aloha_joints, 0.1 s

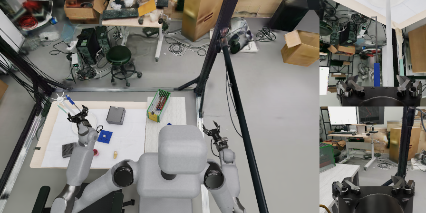R joints -104 64 53 118 30 -8 -21, 412 -324 130, 93 25 -28, 26 -97 -2, 88. L joints 117 -32 -94 -131 84 -25 54, 405 602 365, 74 58 -34, -62 79 0, 88. Camera -105 30 1365, 47 1 -88, 1 -100 -1
[2.044, -0.560, -1.640, -2.282, 1.458, -0.440, 0.949, 1.00, -1.810, 1.116, 0.932, 2.064, 0.517, -0.142, -0.368, 1.00]

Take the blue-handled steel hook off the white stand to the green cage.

[2.043, -0.559, -1.640, -2.282, 1.457, -0.441, 0.950, 0.96, -1.810, 1.116, 0.932, 2.064, 0.517, -0.142, -0.368, 1.00]
